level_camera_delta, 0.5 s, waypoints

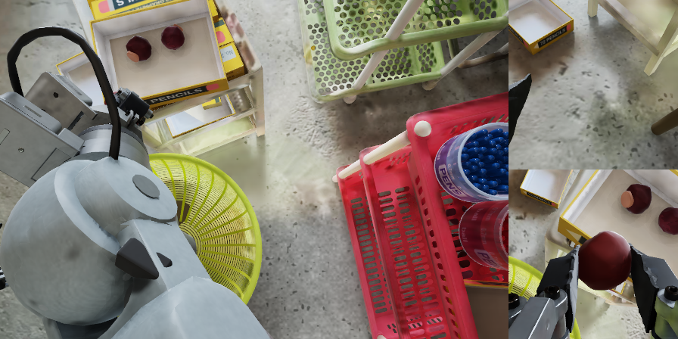R -195 454 150, -31 78 55, 68 -23 70, 29. L -512 754 -28, 27 59 76, 95 -5 -30, 92. Camera 1160, -3 99 14, 100 3 0

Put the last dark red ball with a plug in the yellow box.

R514568578479534520497
